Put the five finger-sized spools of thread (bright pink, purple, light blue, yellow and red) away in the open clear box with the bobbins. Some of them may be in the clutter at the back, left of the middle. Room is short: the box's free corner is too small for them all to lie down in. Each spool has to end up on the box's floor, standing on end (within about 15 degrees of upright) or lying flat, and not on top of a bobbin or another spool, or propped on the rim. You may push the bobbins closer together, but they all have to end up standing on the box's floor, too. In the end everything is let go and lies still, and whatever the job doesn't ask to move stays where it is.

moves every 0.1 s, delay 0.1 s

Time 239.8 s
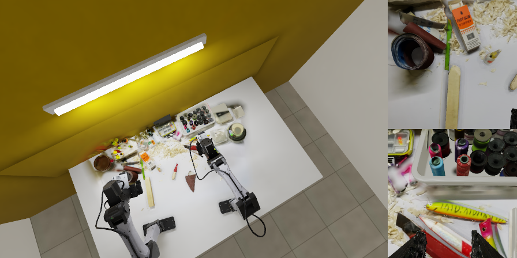C575 R511787312468572561589502545035 L418756247492590543596496526094

R501501498
R501503499
R501503499
R500503499
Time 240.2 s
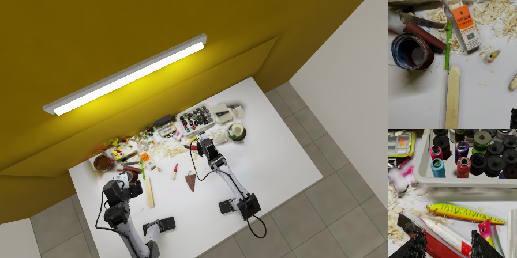C575 R511786312467571562589502545035 L418756247492590543596496526094

R500502499
R500502499
R500502499
R500502499
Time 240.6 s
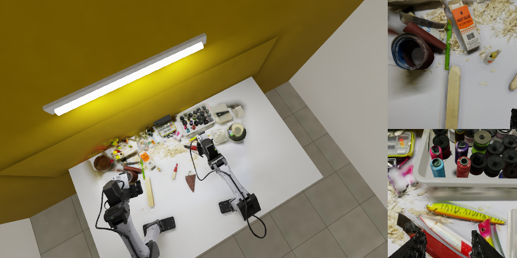C575 R511786311467571562589502545035 L418756247492590543596496526094

R500502499
R500502499
R500502499
R500502499
